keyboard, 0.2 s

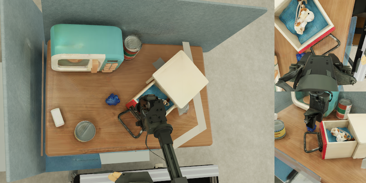R 236 810 117, 1 100 2, 13 2 -99, 35. Camera 932, 27 94 22, 96 -27 0

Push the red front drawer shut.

> a15 f1 s14 i1 q6
